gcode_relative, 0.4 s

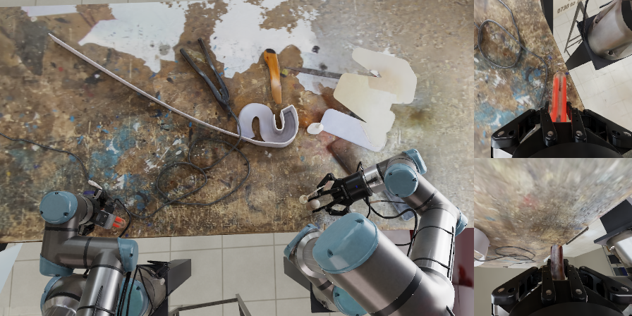R 241 -234 97, -31 81 -50, -94 -35 0, 30. L 238 411 78, 1 0 -100, -91 41 -1, 42. Camera 150 3 1333, 19 -1 -98, -3 -100 0

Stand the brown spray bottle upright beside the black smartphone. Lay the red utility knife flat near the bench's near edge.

T1 G91 G1 X1.6 Y-61.6 Z-2.0 A0.0 B0.0 C0.0 S0.4
T2 G91 G1 X-3.0 Y-112.2 Z-0.2 A0.0 B0.3 C7.2 S0.9
